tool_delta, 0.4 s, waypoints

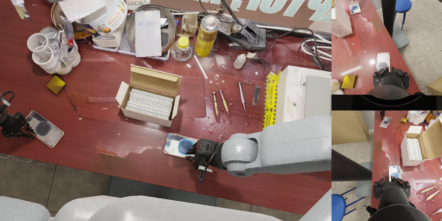R 72 994 105, -37 93 8, 23 1 97, 13. L -489 1064 187, 28 94 -18, -58 1 -82, 13. Camera 1087, 0 97 26, 100 0 0

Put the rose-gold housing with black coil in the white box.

R500500500500500500501 L496502513500500500501
